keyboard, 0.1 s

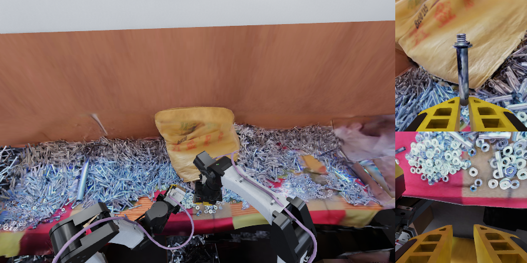R 21 745 319, -29 95 -8, 96 29 -1, 21. L -86 766 389, 32 19 93, 84 38 -37, 7. Camera 1189, 1 73 69, 100 -1 0

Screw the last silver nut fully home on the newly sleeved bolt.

R> a2 f11 s2 k1 e2 l1 L> a1 w2 x7
